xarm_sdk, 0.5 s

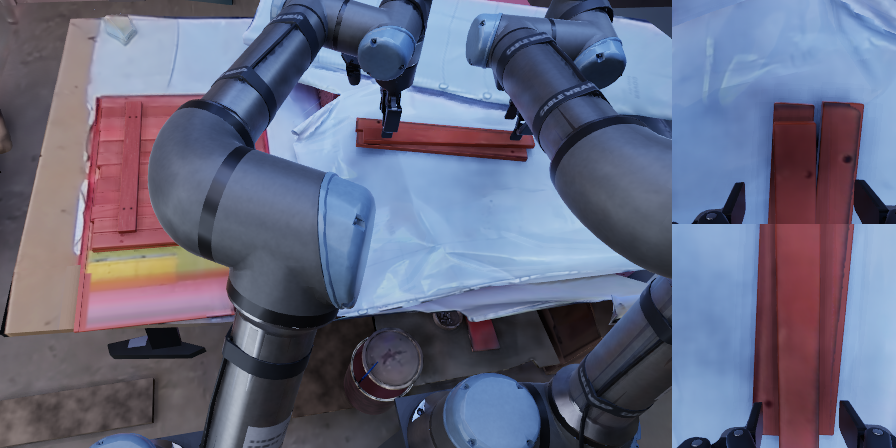R 539 -500 215, 0 -4 -100, 98 -19 1, 56. L 590 -238 199, 0 -4 -100, 98 -18 1, 76. Camera -73 47 908, 51 -17 -84, -17 -98 9
right.set_servo_cartesian([539.4, -499.8, 215.2, 179.5, 2.5, 79.3])
right.set_gripper_position(546)
left.set_servo_cartesian([589.5, -237.9, 199.5, 179.7, 2.6, 79.4])
left.set_gripper_position(739)

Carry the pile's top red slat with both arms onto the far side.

right.set_servo_cartesian([540.7, -500.0, 183.0, 179.7, 2.5, 79.3])
right.set_gripper_position(547)
left.set_servo_cartesian([588.3, -236.2, 168.5, 179.6, 2.6, 79.4])
left.set_gripper_position(547)
